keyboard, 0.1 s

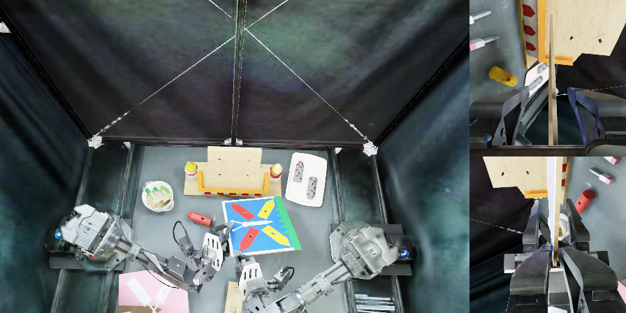R 31 991 152, -29 50 82, 2 85 -52, 4. L 14 1050 237, 42 46 78, -3 -85 52, 43. Camera 1244, 2 90 43, 100 -3 0

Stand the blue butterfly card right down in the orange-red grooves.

R> r1 x4
